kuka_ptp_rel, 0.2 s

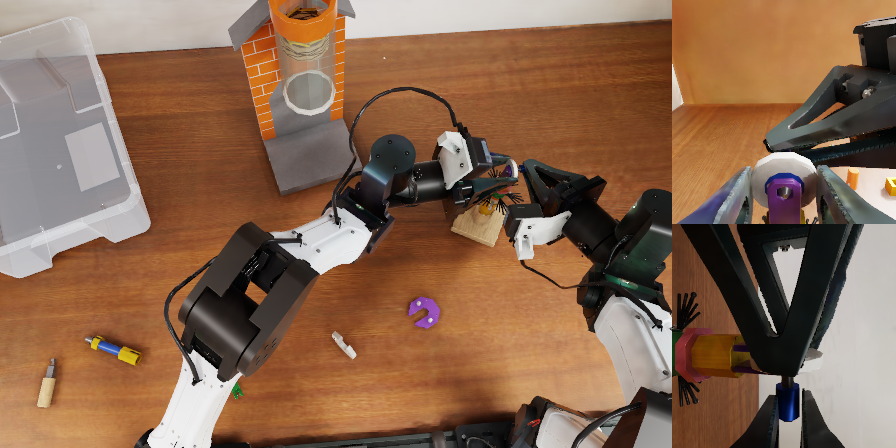R joints -25 73 29 23 -48 -101, 359 -276 190, 88 40 -24, 26 1 97, 10. L joints -43 129 82 48 43 2, 362 -238 190, 8 -100 1, -100 -8 -1, 31. Camera 23 29 893, 37 -3 -93, -8 -100 0

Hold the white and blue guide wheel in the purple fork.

R: PTP_REL {A1 0.77, A2 -0.59, A3 -0.47, A4 0.19, A5 0.70, A6 0.50}
R: GRIP(0.0)
L: GRIP(28.4)
